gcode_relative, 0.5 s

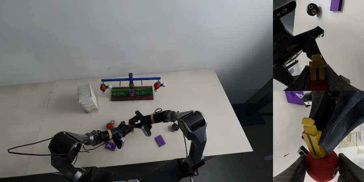R 263 -7 105, 7 89 -45, 42 38 82, 45. L 227 4 115, 31 -88 -37, -26 29 -92, 20. Camera -87 -25 983, 56 -3 -83, -9 -100 -3

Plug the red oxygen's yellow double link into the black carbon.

T1 G91 G1 X0.2 Y0.0 Z0.5 A0.0 B0.0 C0.0 S59.1
T2 G91 G1 X0.0 Y0.0 Z0.0 A0.0 B0.0 C0.0 S0.0
